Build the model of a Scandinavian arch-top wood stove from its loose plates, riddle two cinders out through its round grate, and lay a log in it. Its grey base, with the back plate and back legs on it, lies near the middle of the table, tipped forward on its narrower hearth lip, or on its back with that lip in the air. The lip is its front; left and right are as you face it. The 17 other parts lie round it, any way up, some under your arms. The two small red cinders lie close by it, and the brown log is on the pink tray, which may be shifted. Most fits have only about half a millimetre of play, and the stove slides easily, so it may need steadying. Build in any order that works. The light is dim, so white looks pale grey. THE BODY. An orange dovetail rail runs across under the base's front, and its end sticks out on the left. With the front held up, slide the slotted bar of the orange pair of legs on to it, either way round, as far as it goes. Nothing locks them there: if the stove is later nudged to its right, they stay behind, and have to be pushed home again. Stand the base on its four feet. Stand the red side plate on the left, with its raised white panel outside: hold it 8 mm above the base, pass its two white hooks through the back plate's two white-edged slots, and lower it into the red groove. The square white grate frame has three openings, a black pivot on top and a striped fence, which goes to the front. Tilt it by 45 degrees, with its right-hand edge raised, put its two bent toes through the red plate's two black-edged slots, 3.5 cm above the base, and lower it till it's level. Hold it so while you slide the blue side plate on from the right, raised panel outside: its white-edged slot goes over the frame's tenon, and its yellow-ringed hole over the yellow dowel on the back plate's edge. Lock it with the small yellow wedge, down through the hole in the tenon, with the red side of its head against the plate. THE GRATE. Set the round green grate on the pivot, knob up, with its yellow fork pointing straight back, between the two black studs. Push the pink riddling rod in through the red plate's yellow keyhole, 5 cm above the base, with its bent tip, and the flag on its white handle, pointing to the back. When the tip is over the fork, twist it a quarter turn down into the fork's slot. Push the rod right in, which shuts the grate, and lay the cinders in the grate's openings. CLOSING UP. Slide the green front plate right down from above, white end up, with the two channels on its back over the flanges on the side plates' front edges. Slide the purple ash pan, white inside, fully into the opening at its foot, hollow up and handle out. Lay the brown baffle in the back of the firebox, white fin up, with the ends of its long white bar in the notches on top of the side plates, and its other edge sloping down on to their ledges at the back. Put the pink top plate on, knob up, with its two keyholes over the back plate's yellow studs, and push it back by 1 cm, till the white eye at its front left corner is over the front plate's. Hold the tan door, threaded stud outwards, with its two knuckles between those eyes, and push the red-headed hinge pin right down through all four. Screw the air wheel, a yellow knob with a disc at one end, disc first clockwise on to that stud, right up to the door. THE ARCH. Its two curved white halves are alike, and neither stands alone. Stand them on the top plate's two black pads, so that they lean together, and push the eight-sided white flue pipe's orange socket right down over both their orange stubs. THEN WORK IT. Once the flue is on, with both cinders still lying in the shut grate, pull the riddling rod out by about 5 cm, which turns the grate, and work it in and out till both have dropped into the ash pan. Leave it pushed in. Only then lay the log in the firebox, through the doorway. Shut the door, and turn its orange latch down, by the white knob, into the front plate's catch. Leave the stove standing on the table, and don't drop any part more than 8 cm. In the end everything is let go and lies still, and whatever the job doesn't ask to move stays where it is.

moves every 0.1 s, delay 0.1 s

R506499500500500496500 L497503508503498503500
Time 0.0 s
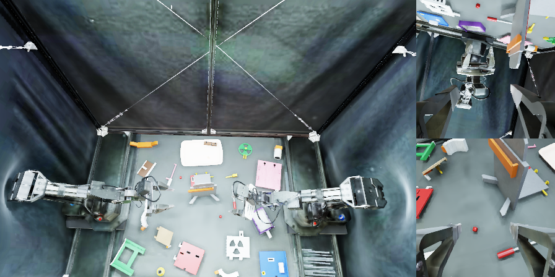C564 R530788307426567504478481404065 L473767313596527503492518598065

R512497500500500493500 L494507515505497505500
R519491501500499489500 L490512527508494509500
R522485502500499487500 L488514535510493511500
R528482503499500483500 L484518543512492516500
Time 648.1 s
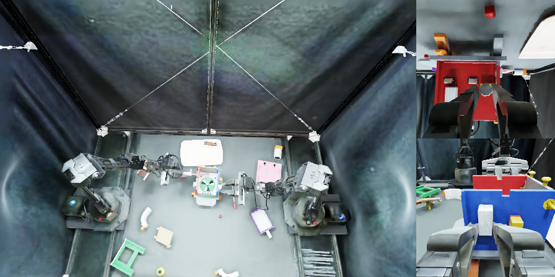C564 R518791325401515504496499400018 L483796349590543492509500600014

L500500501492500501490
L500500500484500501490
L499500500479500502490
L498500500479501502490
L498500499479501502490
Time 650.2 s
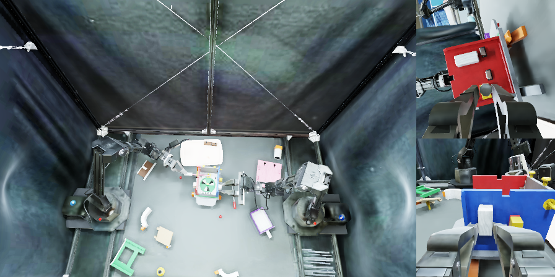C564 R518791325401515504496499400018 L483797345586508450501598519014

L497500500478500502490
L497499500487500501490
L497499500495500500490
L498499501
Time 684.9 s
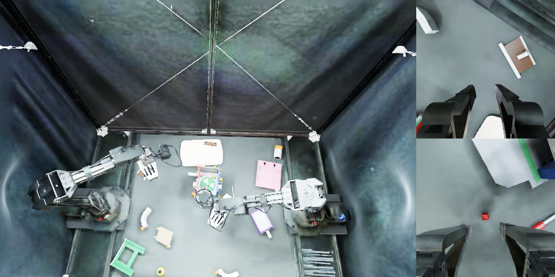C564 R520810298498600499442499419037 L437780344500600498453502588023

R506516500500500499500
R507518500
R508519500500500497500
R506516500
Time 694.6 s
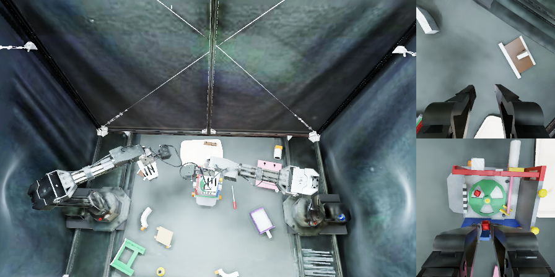C564 R510781330498600498494498400010 L437780344500600498453502588023

R501515502
R501512502
R502512502
R502512502
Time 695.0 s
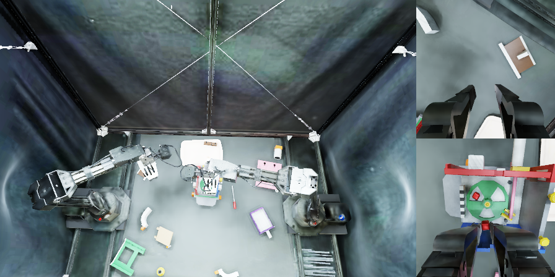C564 R510787330498600498494498400010 L437780344500600498453502588023

R501510502
R501510502
R502509502
R502509502
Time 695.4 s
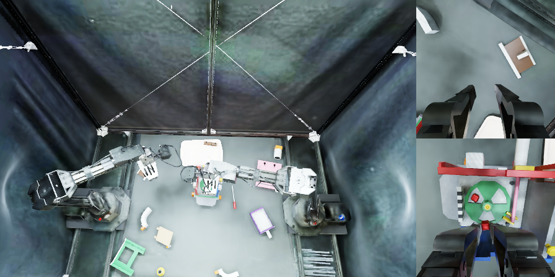C564 R510790330498600498494498400010 L437780344500600498453502588023

R502507502
R501505502
R502502502
R502501502
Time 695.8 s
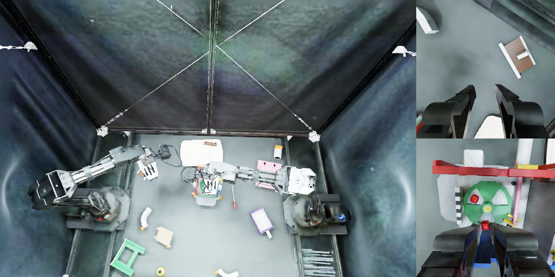C564 R510792330498600498494498400010 L437780344500600498453502588023

R502500502
R501500502
R501500502
R501500502
R501500502
R501500502
R501500502
R501500502
R501500502
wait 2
R501503501
R501507501
R501509500
R500509501
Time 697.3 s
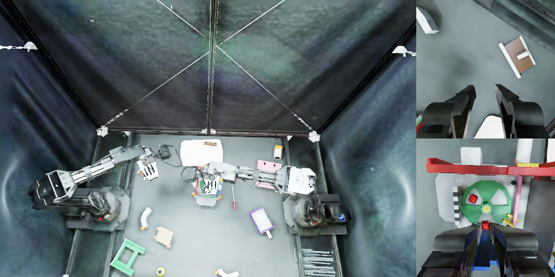C564 R511794330498600498493498400010 L437780344500600498453502588023

R500509500
R501510501
R500507500
R500504500
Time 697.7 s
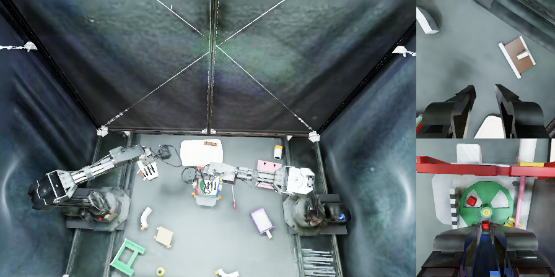C564 R510797330498600498493498400010 L437780344500600498453502588023

R501502500
hold
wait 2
R501500500500500500514
R501500501500500500514
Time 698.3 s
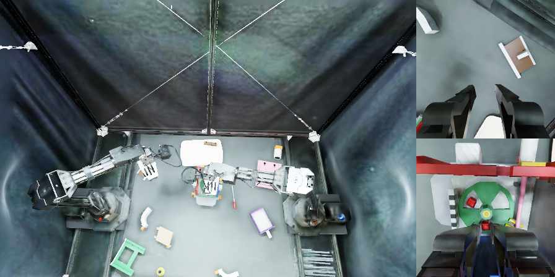C564 R511797330498600498493498400012 L437780344500600498453502588023

R500500500500500500511
hold
R501500502
hold
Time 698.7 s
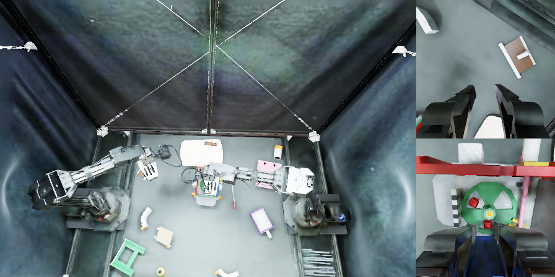C564 R510797329498600497493497400022 L437780344500600498453502588023

R501500502
R501500502
R501500502
R501500502
R501499502
R500499502
R501499502
R501499502
R501500502
R501500502
R501500502
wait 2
R501500502
hold
R500494501 L499501495499504499521
R501488501 L498503491499507499521
R500479501 L497505483498513498512
R498469501 L497507477498517497500
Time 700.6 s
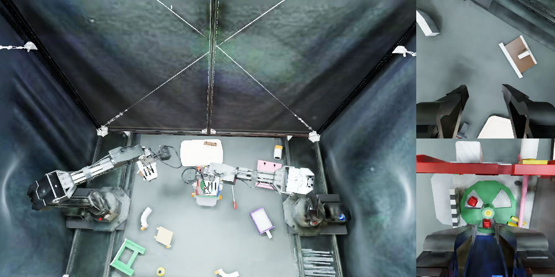C564 R511797330500600498494498400022 L437780343500600497458503591043

R497458500 L496510470497522496500
R495452498500500503500 L495511466496525496500
R502453497500502503500 L495512465496526496500
R509456498500503503500 L495512464496526496500
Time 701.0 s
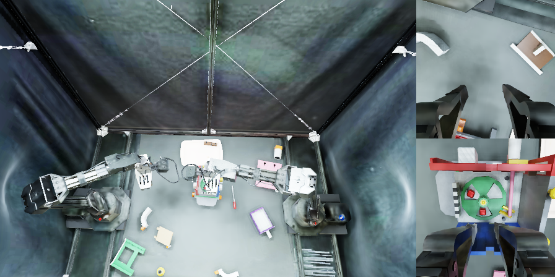C564 R513785331502600499493499400022 L436783333504600493487508599044

R534469502500508504500 L494513464496526497500
R556482504500513504500 L494513464495526497500
R570492506499517503500 L494513464495526496500
R574497506499517502500 L493513464495526496500
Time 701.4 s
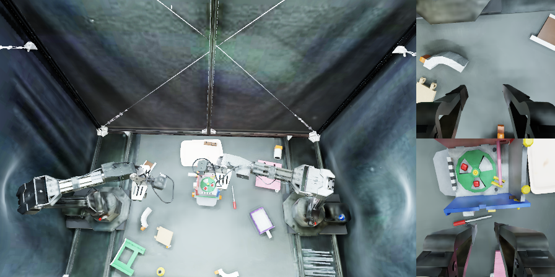C564 R530779334500600499479499402022 L436787322506599487520512597044

R574499505499517502500 L493513464496526497500
R574500504499517502500 L493513464496526497500
R563501503499515501500 L493513464495526497500
R553502503499513501500 L493514464495526497500
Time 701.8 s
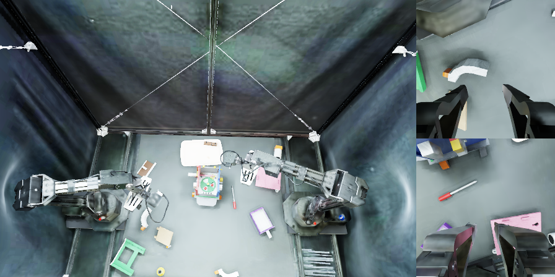C564 R553778337499600500462499408022 L435790311506598482546514588044

R541502501499510501500 L492514465495526497500
R534502500499508501500 L492513464495526497500
R524501499499506500500 L491513465496526497500
R517502499498504500500 L491514465496526497500
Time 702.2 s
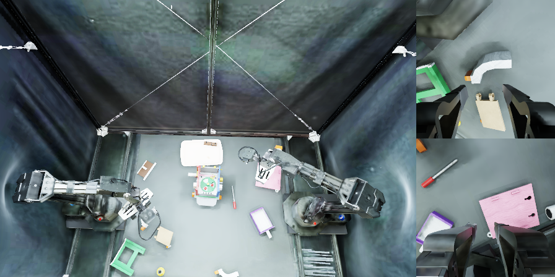C564 R568778339498600501450500413022 L434794300504597476572514568044

R508502498 L491514465496526497500
R502501498 L490514465495526498500
R498501497 L490514466496526498500
R498501496 L490514466496525498500
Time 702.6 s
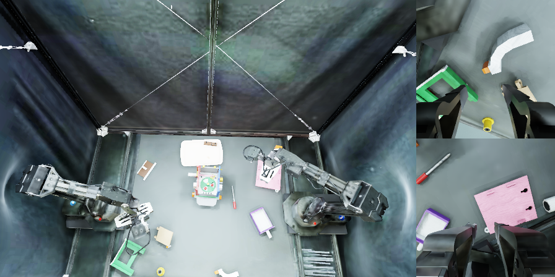C564 R572779340498600501448500415022 L433797287501596471591511540044

R498501496 L490514465496526498500
R497501496 L489515466496526498500
R497501497 L489515466496526498500
R497501497 L489514467496525498500
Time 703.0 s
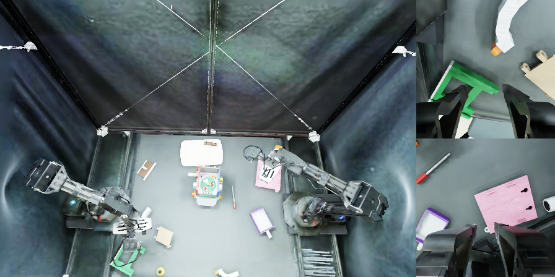C564 R572779339498600501448500415022 L432801275496594468599508509044

R497501497 L489514467496525499500
R497501497 L491513467496525498500
R497501497 L493510470496522498500
R497501497 L495507474497518498500
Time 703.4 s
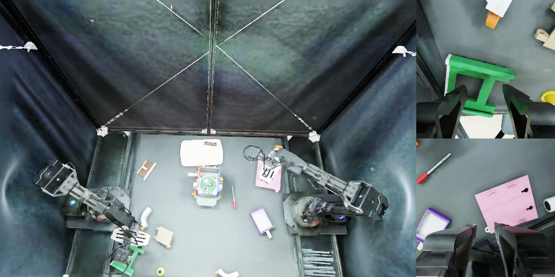C564 R572779339498600500448499415022 L429806262487593466596504474044

R498501499 L496505479497514498500
L496504482498512498500
R498501499 L496503485498509499500
L497503488498508499500
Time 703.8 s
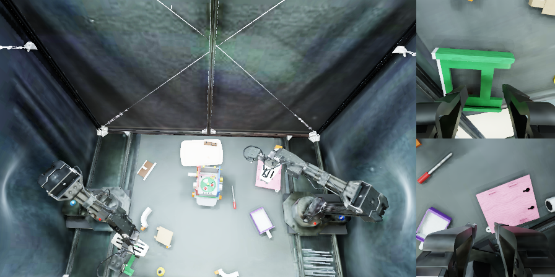C564 R572779339498600499448498415022 L428808257485593467592501461044

R498501500 L498501492499504500500
R498501500 L498500495
L498500497
L498500498
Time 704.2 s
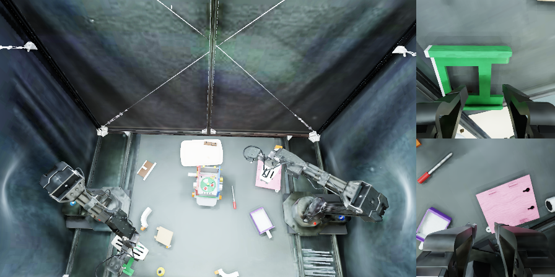C564 R572779339498600499448498415022 L428808254484593467590500457044

L498500497
L498500498
L499499498
L498500498
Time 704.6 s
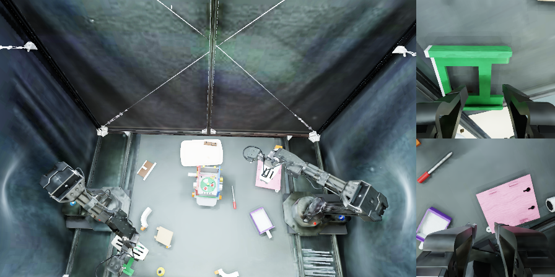C564 R572779339498600499448498415022 L428808254484593467590500457044

L498500498
L498500498
L498500498
L499499498
L498500498
L498500498
L495508497
L493515496500501501500
L491517497
L490516498
L491515499
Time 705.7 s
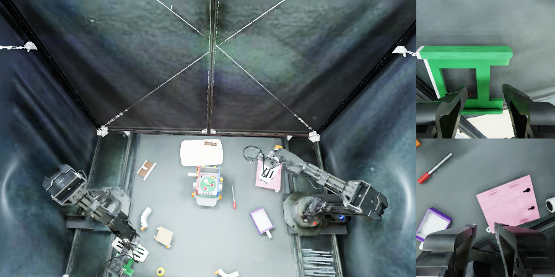C564 R572779339498600499448498415022 L427812252484593466590500456044

L492511500
L493509500
L492509500
L492510499
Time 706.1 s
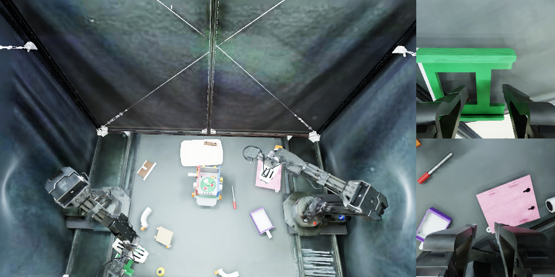C564 R572779339498600499448498415022 L427815252484593466590500457044

L492508500
L493506502
L493503502
L495502501
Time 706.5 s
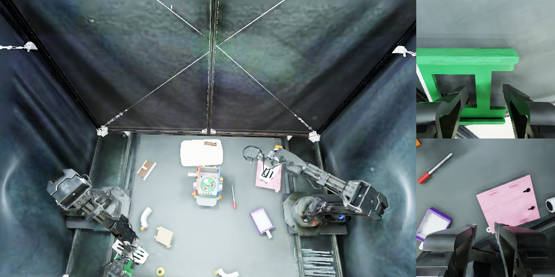C564 R572779339498600499448498415022 L427817251484593466590500457044

L497500499
L497501500
hold
L498500500
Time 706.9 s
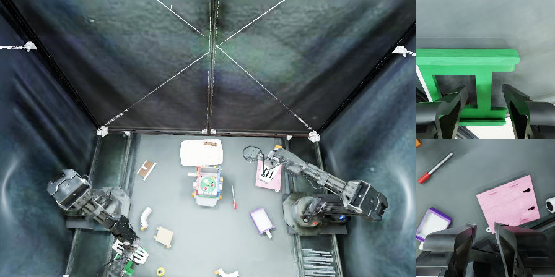C564 R572779339498600499448498415022 L426817251483593467590500456044

L498500499
L498500499
L498500500
L498499500
L498499500
L498499499
L498499499
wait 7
L500500500499500499460
L500500500499500499460
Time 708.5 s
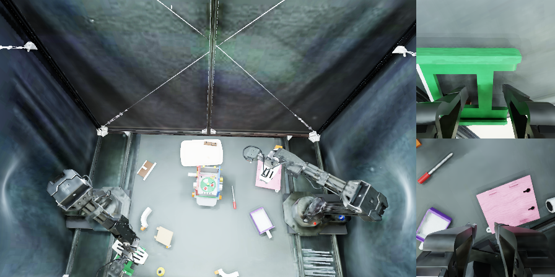C564 R572779339498600499448498415022 L426817251483593467590501456030

L499500501500500500470
L499501501500500500483
L499501501500500500483
L499501501500500500483
L498501502
L498501502
hold
L498501502
L498501502
L498501502
L499501501
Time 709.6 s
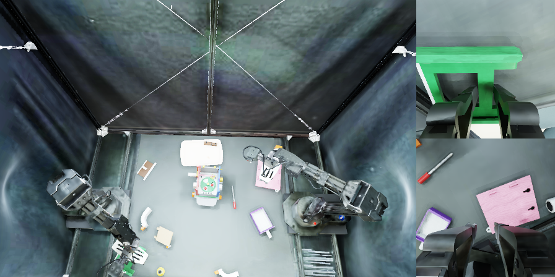C564 R572779339498600499448498415022 L426817251483593466590500457017

hold
hold
R500488500 L499494501
R500477499 L500487501
R498472499502498500500 L506480505499498501490
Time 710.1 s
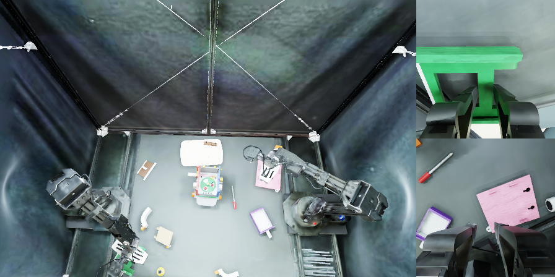C564 R572777339499600498448498415022 L426816251483593466590500456017

R497472498505496500500 L513476508497495502490
R497480498511489499500 L528474516493487504490
R498488499515484497500 L540474524491480505490
R497492500518480496500 L546474528489477507490
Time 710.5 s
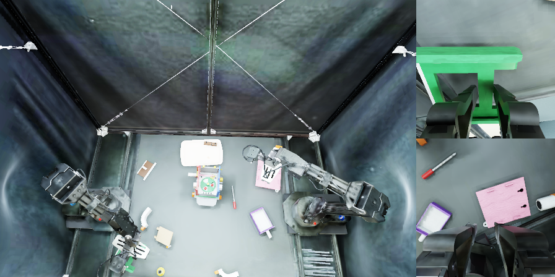C564 R571770338501600508458508410022 L431808256483590459594503466017

R499495500518479495500 L547473528488477507490
R500497499518479495500 L546473529488478507490
R500498500518479495500 L545474530489478508490
R499499500519479495500 L546474530489478508490
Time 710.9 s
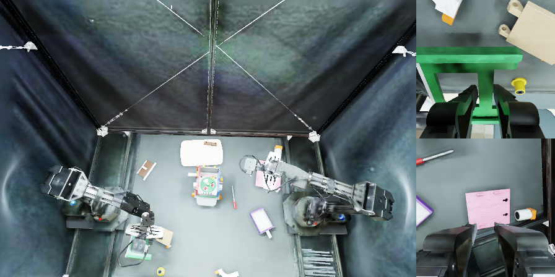C564 R571769337502596529482529406022 L446799267488582443599509492017

R499500500519479495500 L546474530488478507490
R498500500519479495500 L546474530488478508490
R499501500518479495500 L546474531488477508490
R498501499518480495500 L547474532488477507490
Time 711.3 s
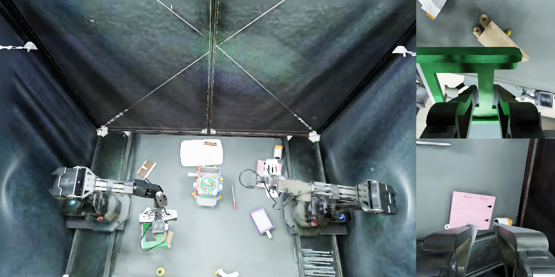C564 R571770337498587549510549414022 L461791277497572431597519516017

R498501500519480495500 L546474532488478507490
R497501500519479495500 L547474533488478507490
R496501500519479495500 L547473533488478507490
R495501500519480495500 L546473534488478507490
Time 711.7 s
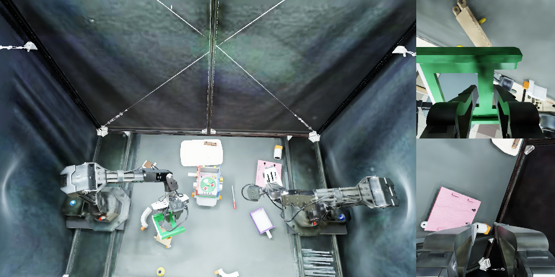C564 R571771337490576564531563429022 L474784287508564423588531535017

R494501499518480496500 L546473534489478507490
R493501499518479495500 L546472534489478506490
R493501499518479495500 L546472534489478506490
R492500499519479495483 L546472536489478506490
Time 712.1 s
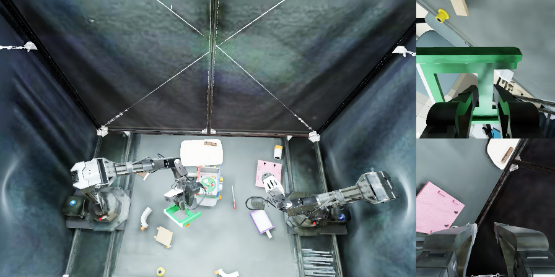C564 R569772337475561575552574457022 L490775299525554420570547554017

R491501499519479495483 L546471536489478505490
R487501499520479493492 L540474532491481504490
R485501498520480492500 L535477528492483503490
R480502497521482490500 L529480523494486502490
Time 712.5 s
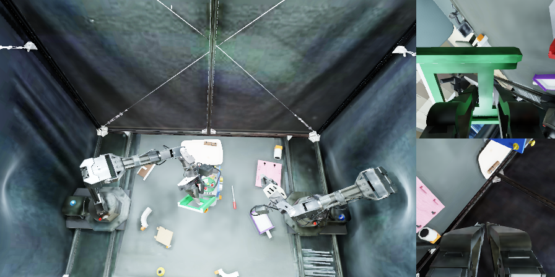C564 R565772337459546579564576489002 L503769309539547421551560561017

R476502496521483489500 L524482520495489501490
R472503496521482489500 L519484517497491500490
R470502496521482489500 L515485515497493499490
R468502497522483488500 L510489511499495498490
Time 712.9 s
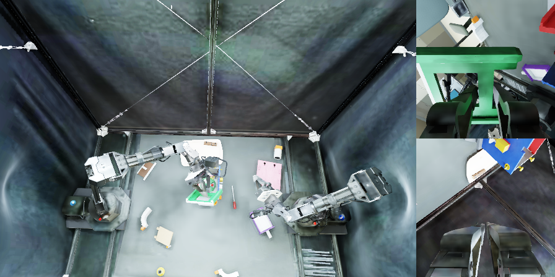C564 R555772336447533578572566521002 L509766313546544423543565563017

R467503498522484488500 L507491508499497498490
R466502498521484489500 L505491506
R466502498521484489500 L504491506
R467501498521484490500 L503491506
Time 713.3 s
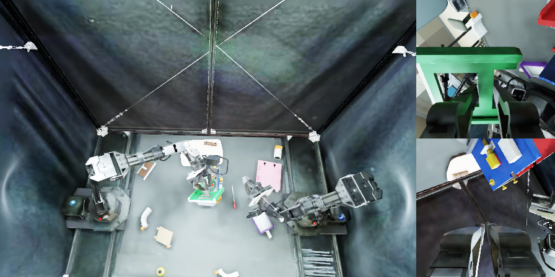C564 R544773335435523573573547550002 L510765313547544423541566563017

R468502498521484490500 L503491506
R471504498521484490500 L503491506
R473505498521484490500 L503492506
R476508498516487492500 L503492506
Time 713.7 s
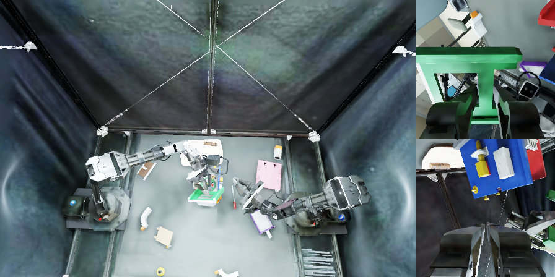C564 R534774335425515565566526570002 L510765313547544423541566563017

R477512498512491494500 L503492506
R482518499507495497500 L503492506
R487522500503498500500 L502493505
R493520501 L502494503
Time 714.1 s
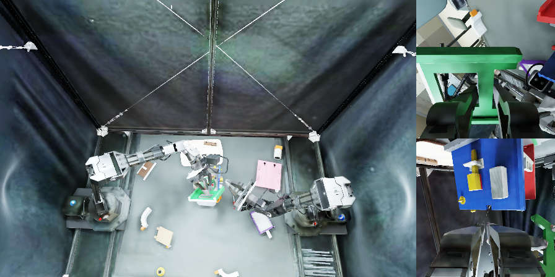C564 R526781335420514558560512579002 L510765314548544424542565563017

R497516502 L502494504
R500508502 L502494504
R501502502 L502495503
R501498502 L502495503
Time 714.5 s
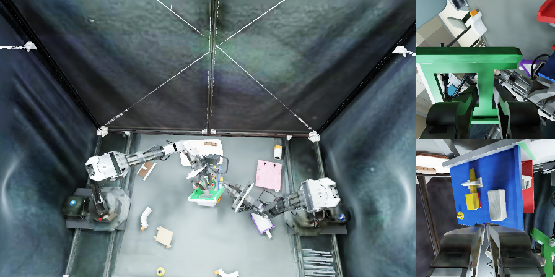C564 R525786334420514558560512579002 L510765314548544424542565563017

R501498502 L502495503
R501497502 L502494504
R501497502 L502495504
R502497502 L501495504
R501497502 L501496503
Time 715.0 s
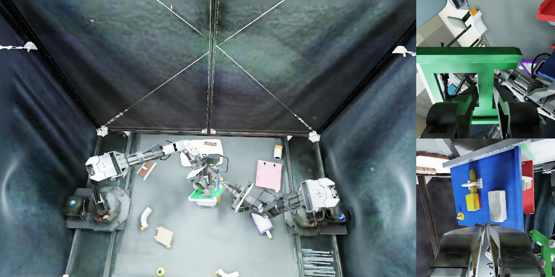C564 R525786334420513558560512579002 L510764314548543424542565563017

R501497502 L501496502
R501497502 L501496502
R502498502 L501496502
R501497502 L501496502
R501498502 L501498501
R501498502
R502498502
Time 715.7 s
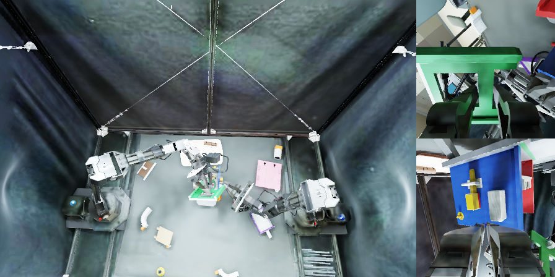C564 R525785334420513558559512580002 L511763315549543424542565564017

R501497502
R501498502
R502498502
R502498502
R499497503
R496497503501500500500
R494496504
R495498505
R495498503
R495498503
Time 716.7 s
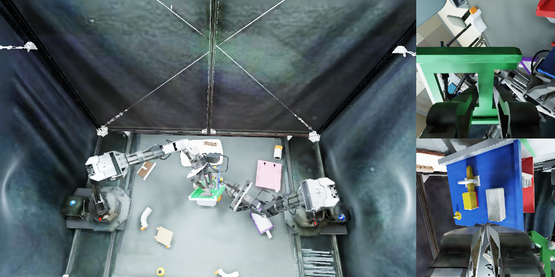C564 R523785335420513558559512580002 L511763315549543424542565563017

R495499503
R496499503
R498499502
R500498502
